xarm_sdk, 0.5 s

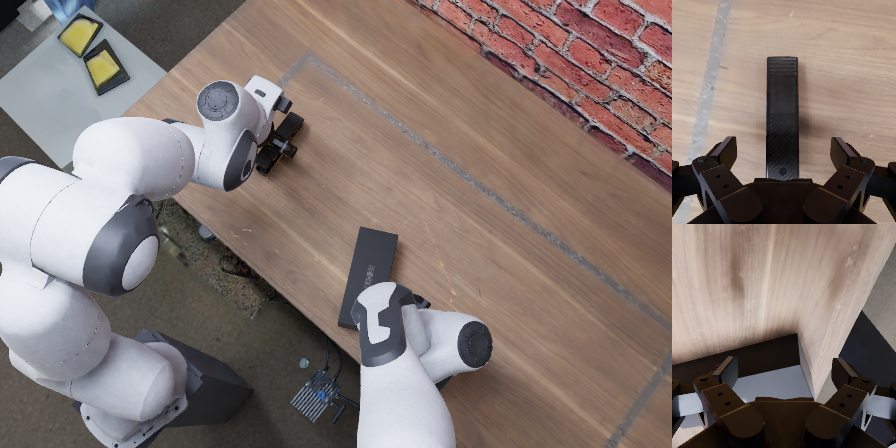R 377 -50 72, -6 38 -92, -99 -15 0, 85. L 518 386 95, 27 2 -96, 15 -99 2, 85. Camera 184 -79 1325, 22 19 -96, 65 -76 0
right.set_servo_cartesian([376.6, -49.5, 71.8, 179.9, 22.5, -81.3])
right.set_gripper_position(849)
left.set_servo_cartesian([517.6, 385.7, 95.2, 179.0, -15.7, 8.9])
left.set_gripper_position(849)

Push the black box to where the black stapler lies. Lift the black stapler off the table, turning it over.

right.set_servo_cartesian([384.1, -45.3, 38.4, 179.9, 24.2, -81.1])
left.set_servo_cartesian([533.4, 387.7, 65.5, 180.3, -15.7, 8.2])
